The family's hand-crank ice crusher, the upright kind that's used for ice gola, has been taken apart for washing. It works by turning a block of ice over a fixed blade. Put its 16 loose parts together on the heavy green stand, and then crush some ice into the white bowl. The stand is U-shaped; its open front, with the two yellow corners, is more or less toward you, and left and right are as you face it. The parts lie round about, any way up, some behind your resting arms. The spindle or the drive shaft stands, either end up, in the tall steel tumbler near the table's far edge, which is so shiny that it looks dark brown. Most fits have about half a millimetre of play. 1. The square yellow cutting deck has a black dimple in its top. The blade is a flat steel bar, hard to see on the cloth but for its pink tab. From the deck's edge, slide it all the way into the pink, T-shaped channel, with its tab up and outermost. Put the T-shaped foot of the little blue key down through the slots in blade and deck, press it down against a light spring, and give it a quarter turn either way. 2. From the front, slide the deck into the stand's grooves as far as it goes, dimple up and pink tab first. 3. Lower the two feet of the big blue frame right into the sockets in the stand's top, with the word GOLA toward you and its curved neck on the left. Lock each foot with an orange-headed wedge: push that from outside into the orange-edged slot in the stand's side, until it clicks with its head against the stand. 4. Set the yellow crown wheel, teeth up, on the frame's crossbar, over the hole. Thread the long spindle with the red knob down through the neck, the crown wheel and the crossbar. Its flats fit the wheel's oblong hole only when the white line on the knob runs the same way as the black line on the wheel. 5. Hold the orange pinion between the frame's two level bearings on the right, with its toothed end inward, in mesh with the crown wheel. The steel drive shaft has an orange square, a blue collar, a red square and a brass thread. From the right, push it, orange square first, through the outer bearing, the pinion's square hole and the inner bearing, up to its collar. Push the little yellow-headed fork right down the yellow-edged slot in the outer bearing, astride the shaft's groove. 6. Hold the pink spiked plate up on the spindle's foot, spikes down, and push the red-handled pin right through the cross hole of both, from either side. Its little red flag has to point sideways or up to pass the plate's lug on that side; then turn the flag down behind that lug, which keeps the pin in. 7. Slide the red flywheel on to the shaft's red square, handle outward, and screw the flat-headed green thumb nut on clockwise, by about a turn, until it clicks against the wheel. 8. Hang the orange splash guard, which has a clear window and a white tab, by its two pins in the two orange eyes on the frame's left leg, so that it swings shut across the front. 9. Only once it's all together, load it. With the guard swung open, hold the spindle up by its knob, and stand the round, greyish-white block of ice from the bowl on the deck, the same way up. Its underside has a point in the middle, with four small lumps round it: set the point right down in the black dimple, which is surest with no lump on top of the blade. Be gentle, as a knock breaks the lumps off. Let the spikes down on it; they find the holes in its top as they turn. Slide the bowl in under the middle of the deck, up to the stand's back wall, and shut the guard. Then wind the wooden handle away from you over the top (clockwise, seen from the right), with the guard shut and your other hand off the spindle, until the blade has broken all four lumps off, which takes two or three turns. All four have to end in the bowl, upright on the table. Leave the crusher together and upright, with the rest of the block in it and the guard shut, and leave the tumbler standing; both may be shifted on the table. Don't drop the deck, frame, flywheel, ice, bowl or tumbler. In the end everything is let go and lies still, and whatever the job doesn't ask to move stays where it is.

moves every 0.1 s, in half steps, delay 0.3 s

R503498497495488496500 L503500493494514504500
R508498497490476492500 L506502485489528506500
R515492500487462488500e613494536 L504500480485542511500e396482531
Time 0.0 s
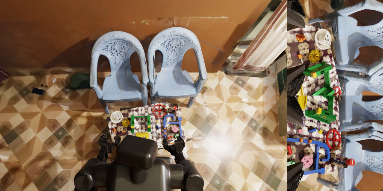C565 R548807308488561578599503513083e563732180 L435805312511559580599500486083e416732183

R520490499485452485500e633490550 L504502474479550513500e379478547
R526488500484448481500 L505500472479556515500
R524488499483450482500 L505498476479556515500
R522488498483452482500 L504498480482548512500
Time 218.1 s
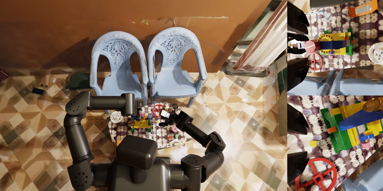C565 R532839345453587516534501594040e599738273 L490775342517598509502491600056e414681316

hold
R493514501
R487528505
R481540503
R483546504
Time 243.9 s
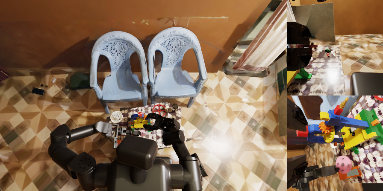C565 R496777333428563529463499407055e571763245 L489806310591541497459591503007e377722281

R499494523501508498500 L494506510542508519494
R501498507e507496514 L488510513550510525494
R506504502e512496507 L491508511554510527494
R507502503 L492508514554510527494
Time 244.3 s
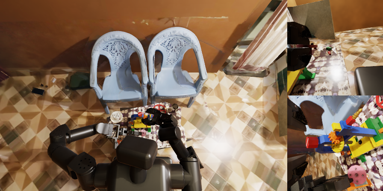C565 R495774339431563534456499410055e568763253 L490807311588548499453587516007e376721281

R506502502 L492508510554510527494
R506502502 L492510510553512528494
R506504502 L491510507551512528494
R506504502 L494508508552512526494e502518486
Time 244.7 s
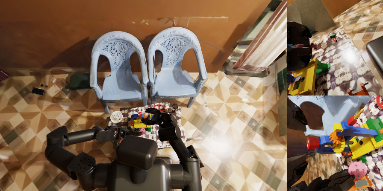C565 R494774339431563534455499411055e569763254 L489809314578561515441563551007e374720278

R504504502 L498510504552512526494e505524487
R504504502 L500510504552512526494
R504502502 L500508504554512527494
R504502502 L498510504554512527494
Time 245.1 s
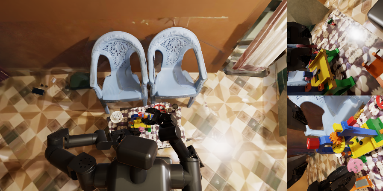C565 R495774339431564534455500411055e569763254 L487810317567566534437526573007e374722277

R504504502 L500512500552514526495
R504504502 L499512502551512528495
R504502502 L498514506551512528495
R504504502 L500512504551512528495
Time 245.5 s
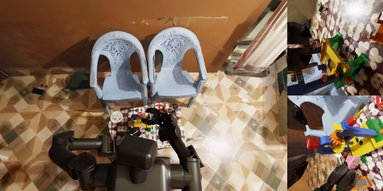C565 R495774340431564534455499411055e569763254 L487811320558560555442483580007e377727277

R504504502 L498514506553512528495
R504504502 L500512504553514528495e535538504
R504502502 L498514506553512528495e538536507
R504502502 L498514506551512528495
